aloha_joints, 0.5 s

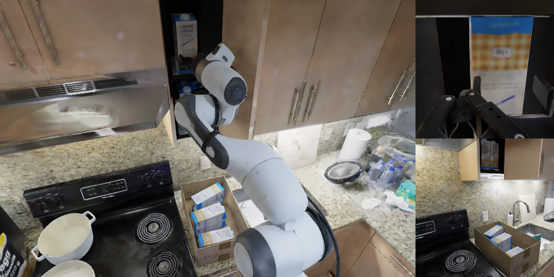R joints 34 -21 -22 -100 2 172 -9, 610 65 960, 98 21 1, -21 98 0, 65. Camera -253 157 1198, 81 -15 -57, -18 -98 -1
[0.594, -0.368, -0.392, -1.752, 0.038, 3.001, -0.163, 0.76]

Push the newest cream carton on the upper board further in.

[0.637, -0.300, -0.462, -1.693, 0.077, 2.950, -0.192, 0.30]
